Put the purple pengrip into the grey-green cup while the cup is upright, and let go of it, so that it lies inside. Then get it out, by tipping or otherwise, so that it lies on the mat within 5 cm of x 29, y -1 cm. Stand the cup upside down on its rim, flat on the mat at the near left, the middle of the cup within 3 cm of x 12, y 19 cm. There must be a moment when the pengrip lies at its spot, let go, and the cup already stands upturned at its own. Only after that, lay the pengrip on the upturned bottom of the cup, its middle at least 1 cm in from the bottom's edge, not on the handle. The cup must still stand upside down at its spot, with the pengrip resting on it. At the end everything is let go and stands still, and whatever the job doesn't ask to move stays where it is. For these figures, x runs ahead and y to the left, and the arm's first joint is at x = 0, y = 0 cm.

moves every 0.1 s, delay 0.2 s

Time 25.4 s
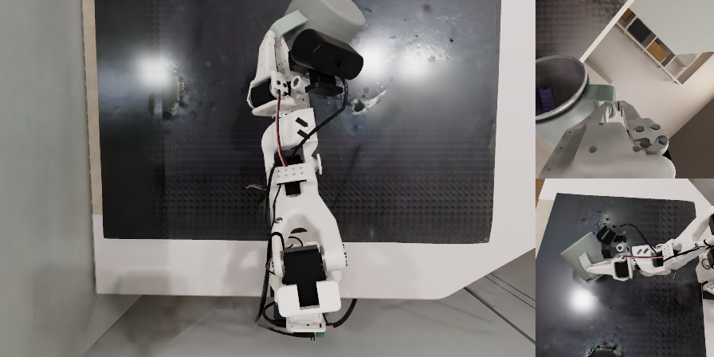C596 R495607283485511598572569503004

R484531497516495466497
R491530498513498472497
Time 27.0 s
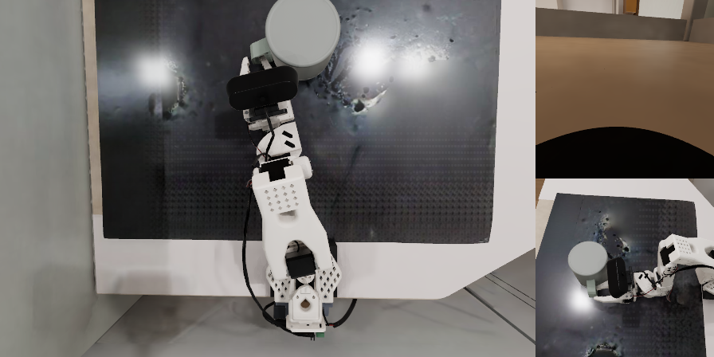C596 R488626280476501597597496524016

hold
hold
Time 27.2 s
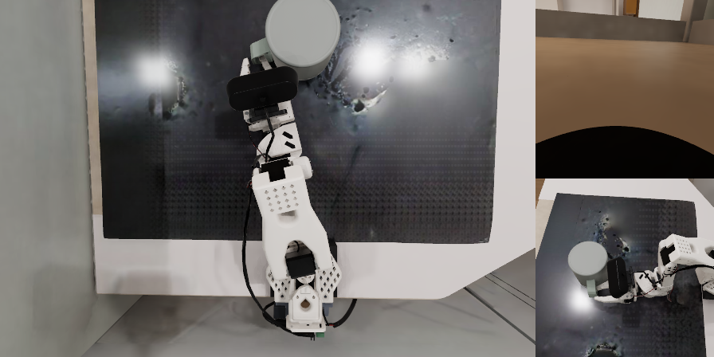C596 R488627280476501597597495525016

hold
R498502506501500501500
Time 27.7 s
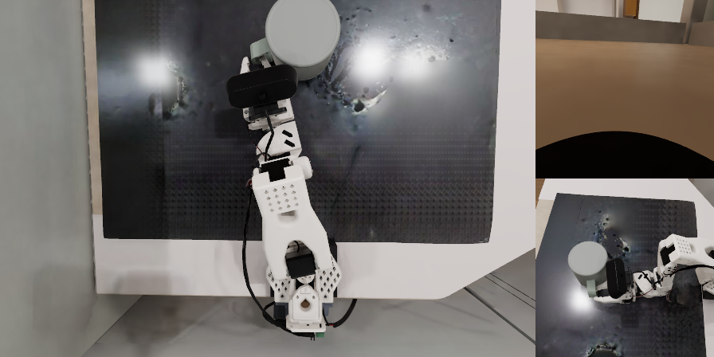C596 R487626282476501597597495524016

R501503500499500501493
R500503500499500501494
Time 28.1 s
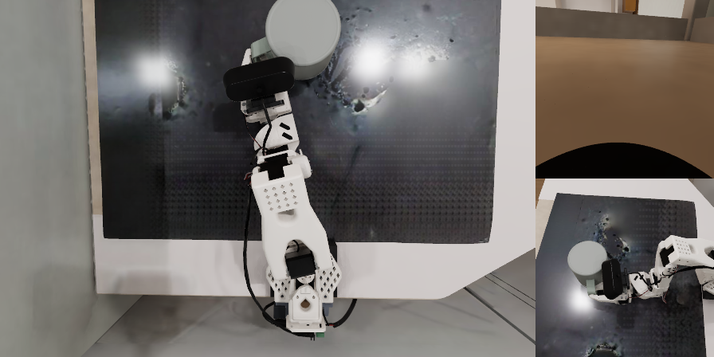C596 R486626283475499597597496525007

hold
hold
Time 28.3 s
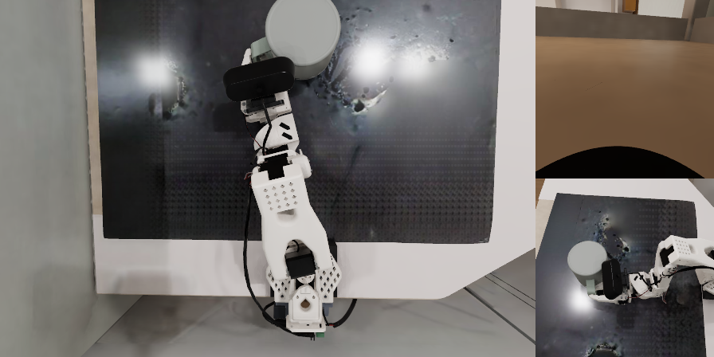C596 R486626283475499597597496525007

hold
R500482500
R500462500500500499494
R485457489503494500494
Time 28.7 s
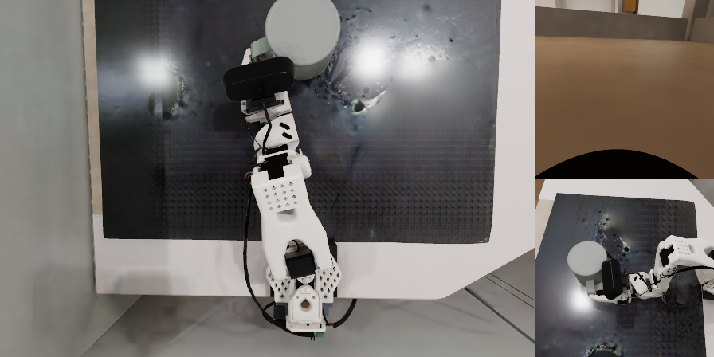C596 R486626283475501597597496525007

R471458480508487501494
R458464472510481502494
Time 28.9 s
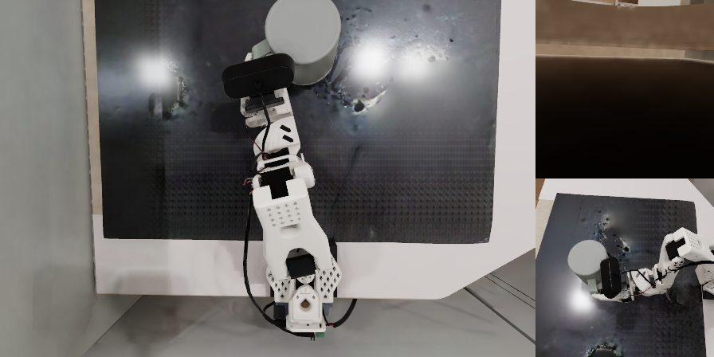C596 R487625281475512596597496526007

R452473466509477503494
R455480461508477503494
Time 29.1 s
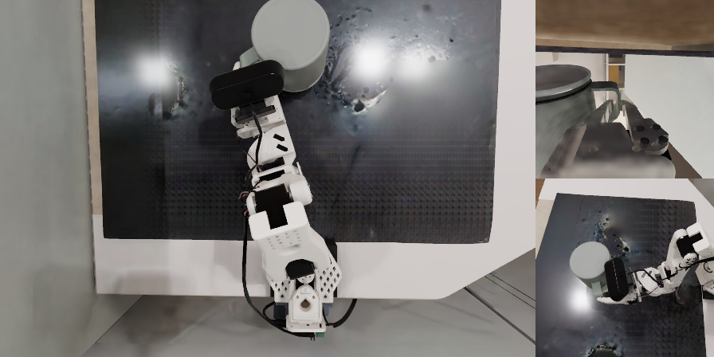C596 R481621276466512593594497535007

R458480458508476504494
R463482454507476503494
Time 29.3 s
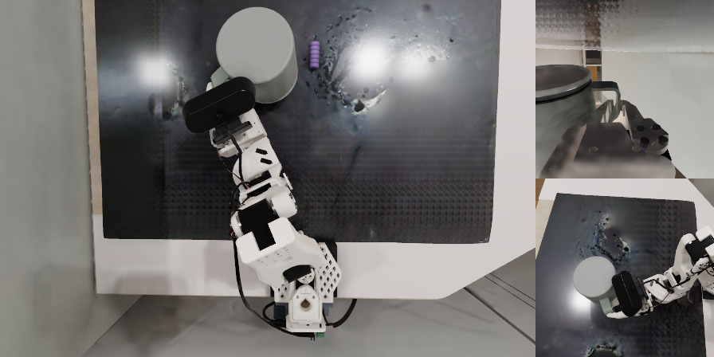C596 R472620268452514586587497549007

R466485451505475503494
R472487449504475502494
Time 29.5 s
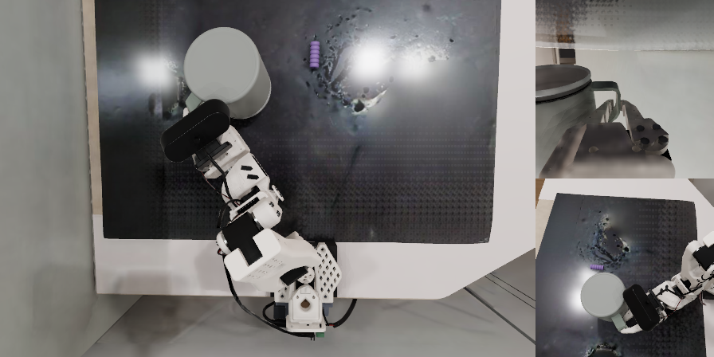C596 R464619259438515577578497563007

R477489448502475501494
R484490449501476498494
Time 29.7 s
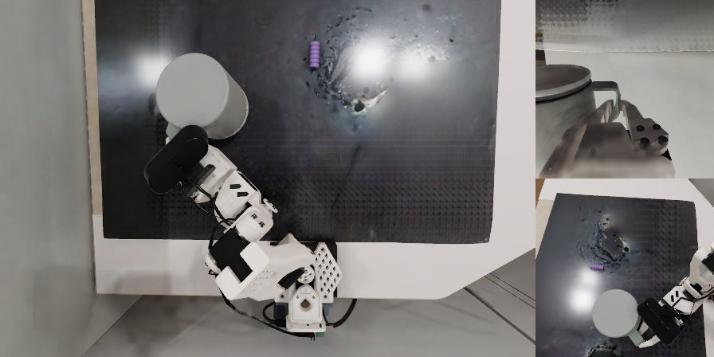C596 R458620249426518565566497575007

R489491450499477496494
R492494454500478495494
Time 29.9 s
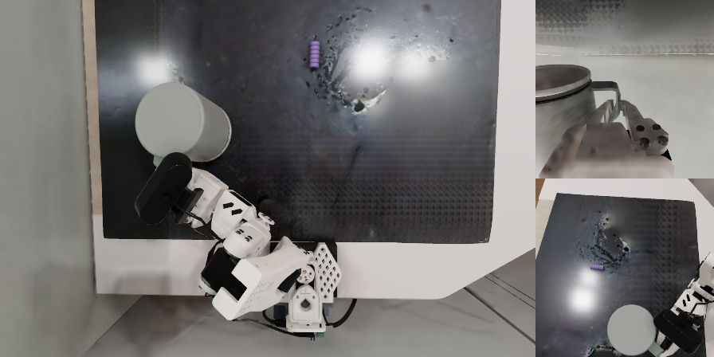C596 R455620238417522551552497586007

R493494457501478497494
R494500475505486501494
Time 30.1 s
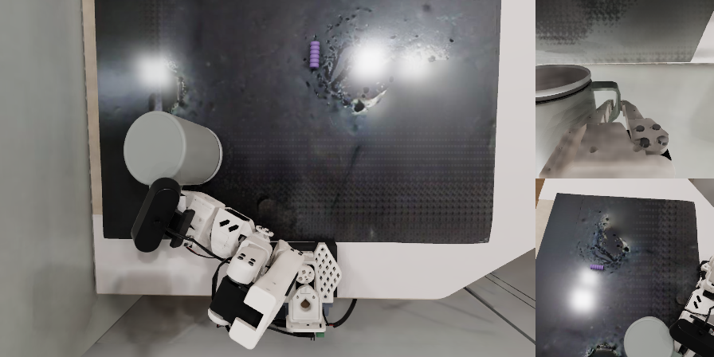C596 R454622228413532536537497593007

R494505491507493505494
R495510499505498504494
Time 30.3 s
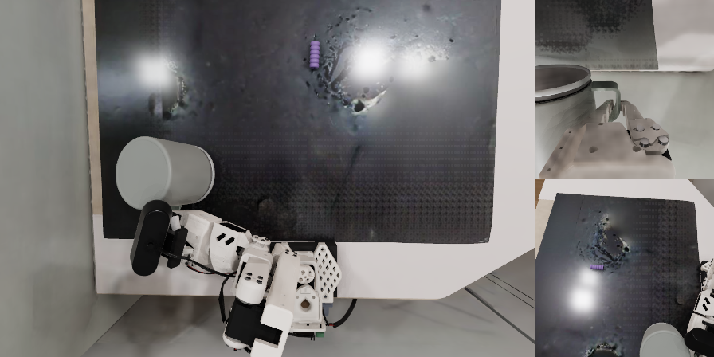C596 R454623220410538524524495597007

R497510500503499503494
R498507500510497500514
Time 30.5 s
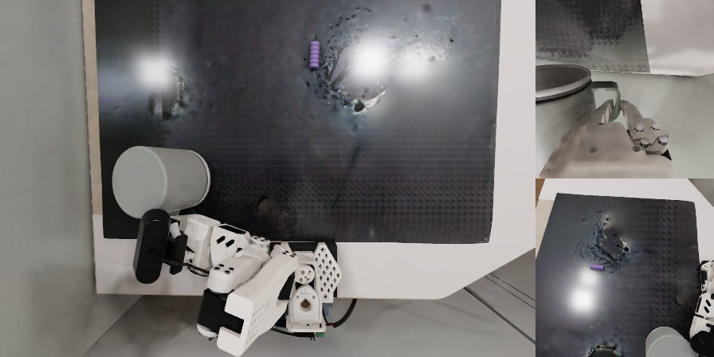C596 R453625219409535521520493598007

R499506500517494496514
R499502500511496498511
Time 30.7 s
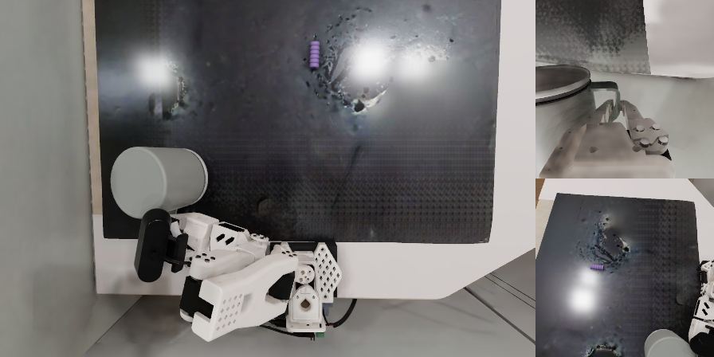C596 R452626219408532522519489598008

R499499500503499501500
R498497500
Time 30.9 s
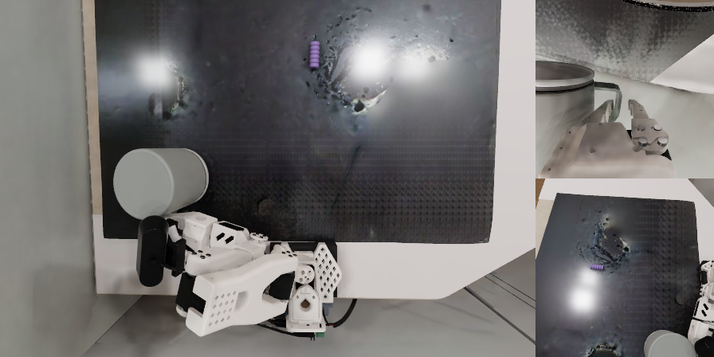C596 R452628219408534522515478596018

R498497501
R498496501
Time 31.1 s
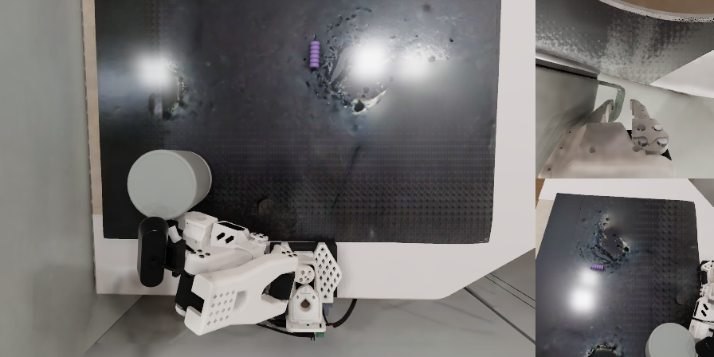C596 R452628219409534522514476596019

R498496500
R498497500
R499498501
R499498501
R499498500
hold
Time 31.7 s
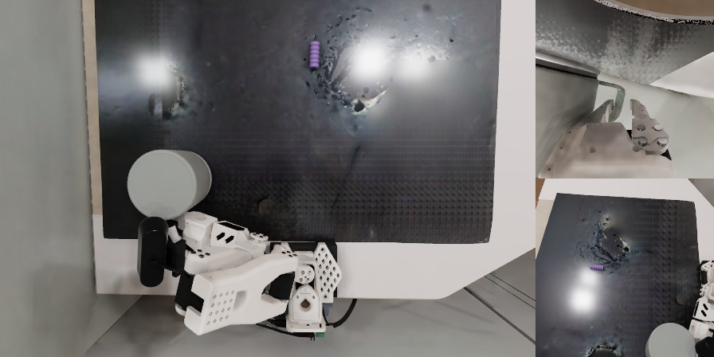C596 R452628219409534522514476596019

hold
R511500501497501486500
R517501501494502476500
R518497500495502480500
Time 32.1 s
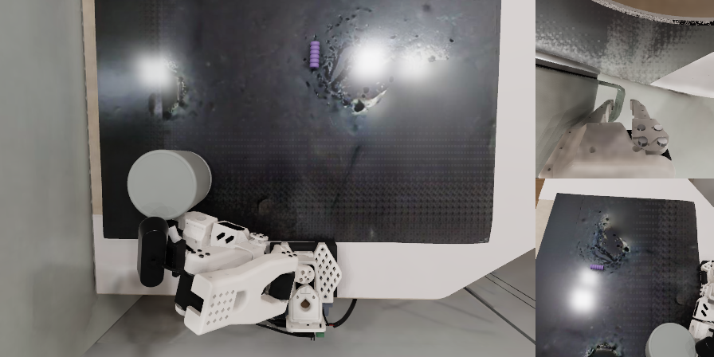C596 R452628219409536521513476596019

R515490499496501483500
R515485498496501486500
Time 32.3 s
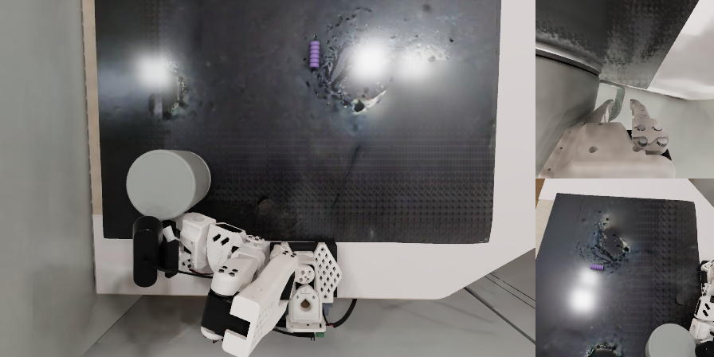C596 R454628219414548520510478597019

R517477496496500484500
R516478496496500487500
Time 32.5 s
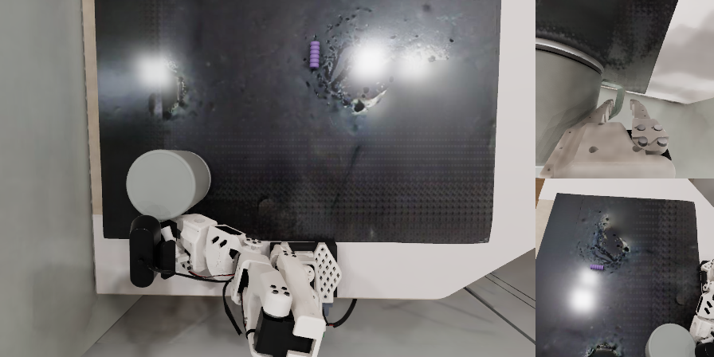C596 R456627219420556519509479597019

R518458504496506490500
R517440513497511493500
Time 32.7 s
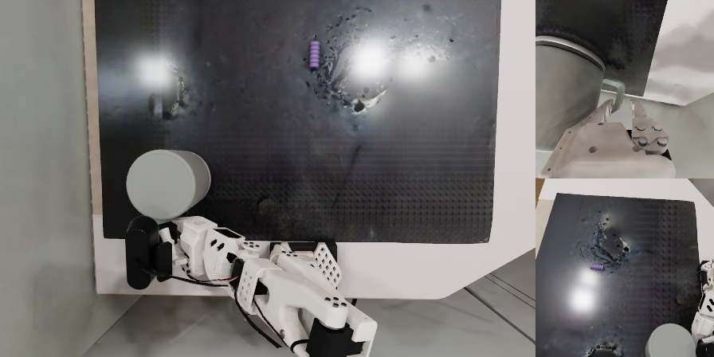C596 R458626218426565518506481598019

R521434525497520495500
R526440532495527495500
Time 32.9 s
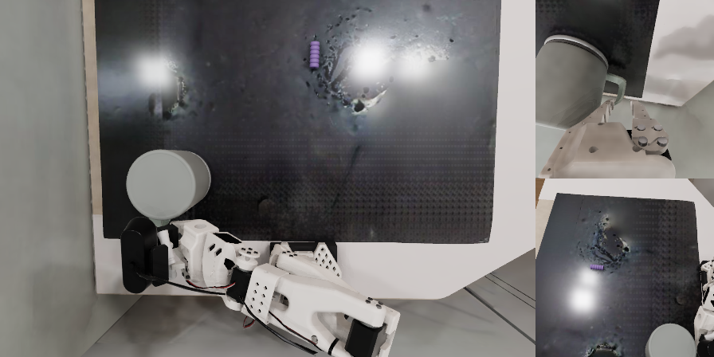C596 R461619219432571518507482598019

R529471537493534493505
R533499541489538489505
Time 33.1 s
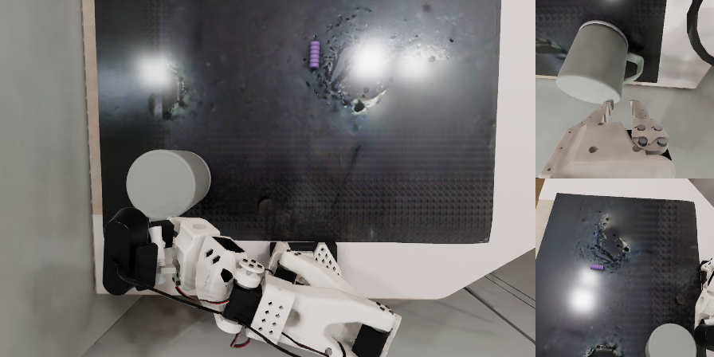C596 R465605224437573526521483596019

R536515542485541488506
R536521541484541491500
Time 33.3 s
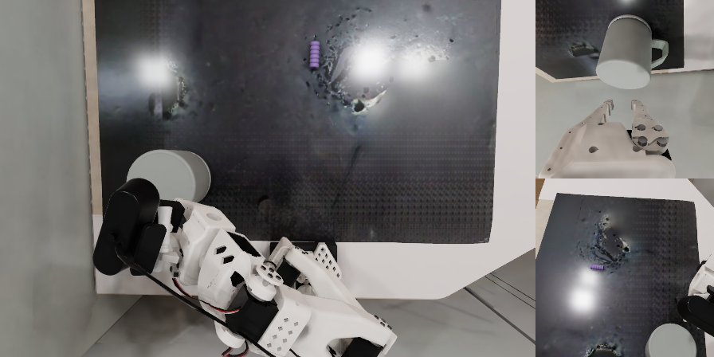C596 R473600234452578539549487586023

R538526541482540492505
R539526542482540494500
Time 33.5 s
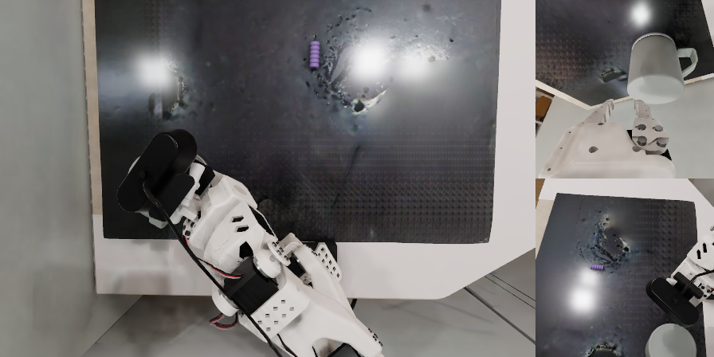C596 R478602240464583542566491574025

R540528543482537495500
R540530542481533497500
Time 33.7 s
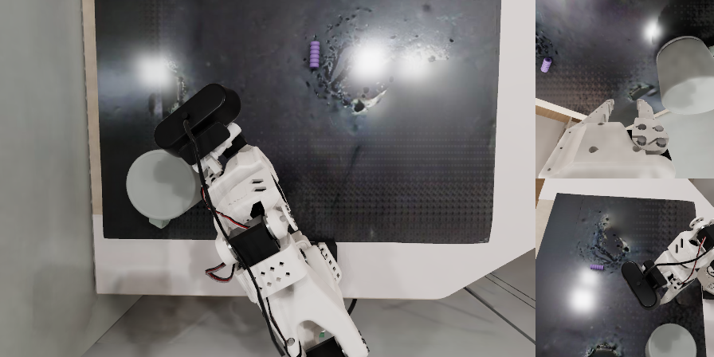C596 R485607249480589540584495554028

R540533541484529498500
R539535540486525500500
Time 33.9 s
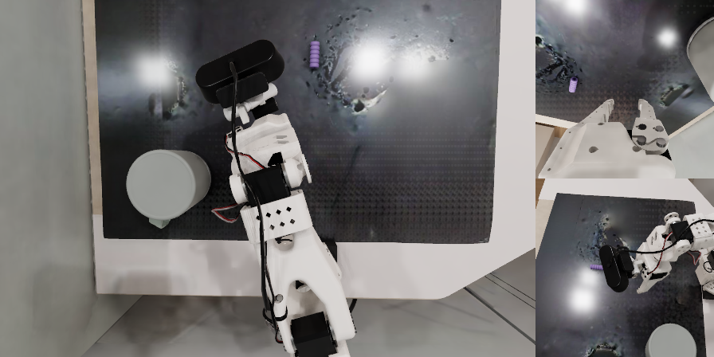C596 R495612261493594532596498527029

R537536539488522500505
R536537539490518501505
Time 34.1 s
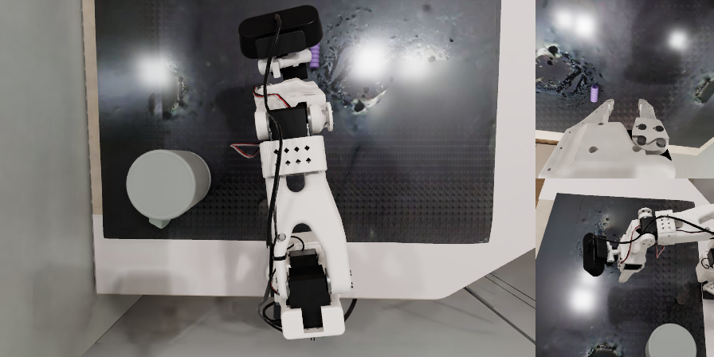C596 R500616268497596529599498514029

R523527521491511501500
R512518505493506501500
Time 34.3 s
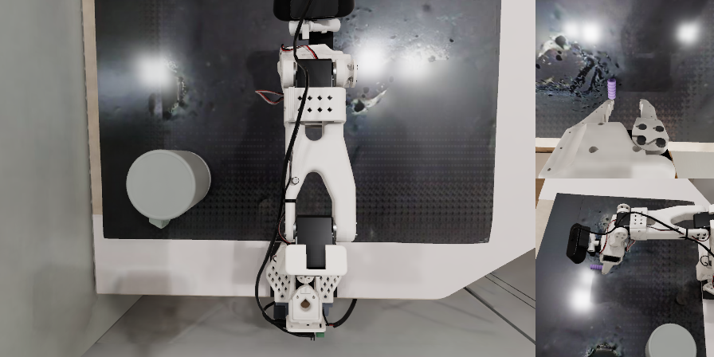C596 R508622280501597525600499499032

R504510496495502500500
R501504496497501500500
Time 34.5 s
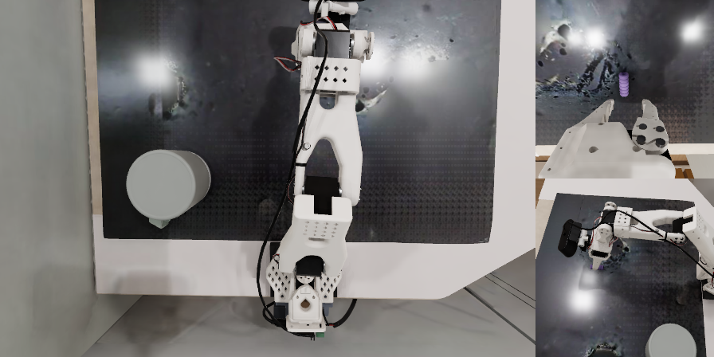C596 R511625282502597523600499496033

R501503496
R501502496
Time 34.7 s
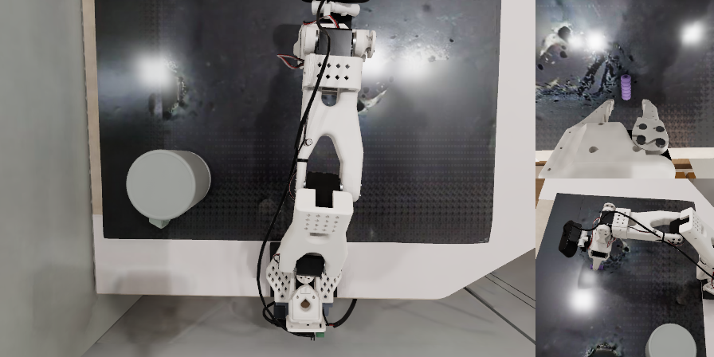C596 R511625282502598522600499495033

R501501497
R501502498
hold
R500502498
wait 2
R500514503
R500528508
R500529506
R500520502
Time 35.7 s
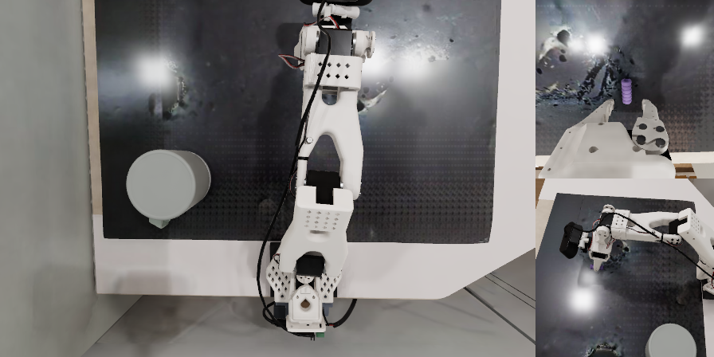C596 R511632282502598517600499494033

R499509501
R499503501
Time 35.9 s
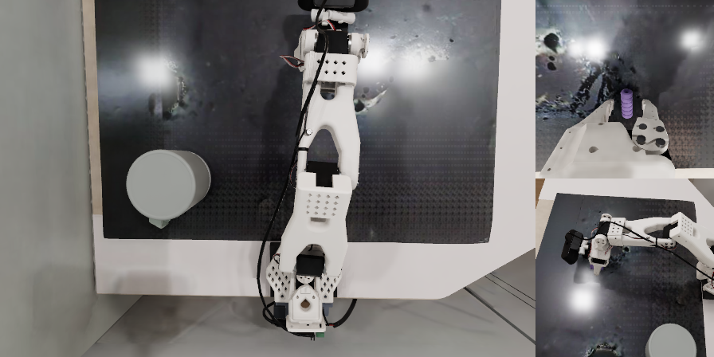C596 R511635283502598520600499494033

R500502500500500500467
R500502500500500500467
